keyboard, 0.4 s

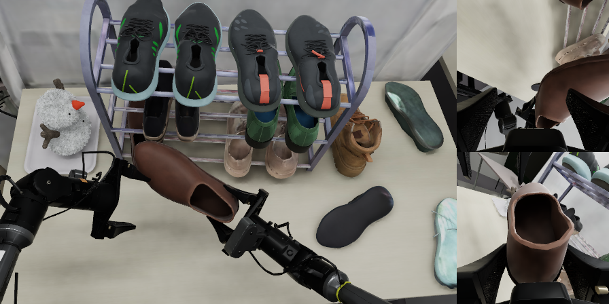R 55 823 271, -73 21 65, 45 -56 69, 73. L -132 801 265, 63 76 16, 26 -40 88, 99. Camera 1046, 8 90 44, 100 -9 0

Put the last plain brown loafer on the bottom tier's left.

R> r42 w6 i2 e2 j8 x40
